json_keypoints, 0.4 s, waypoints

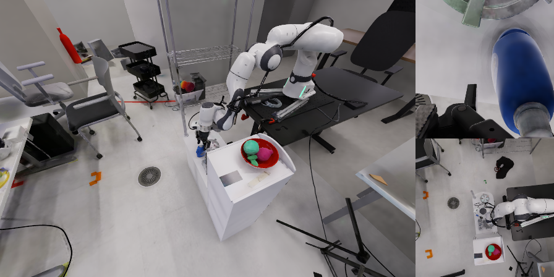R 686 -7 89, 15 4 -99, -25 97 0, 74. Camera 911 675 951, -25 -63 -73, -93 37 0
{"arm": {"points": [667.6, -12.1, 207.9, 697.4, -52.6, 89.2, 674.2, 38.3, 89.5]}}

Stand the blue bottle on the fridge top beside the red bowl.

{"arm": {"points": [673.5, -9.2, 194.1, 705.2, -50.1, 76.1, 681.5, 41.1, 75.7]}}
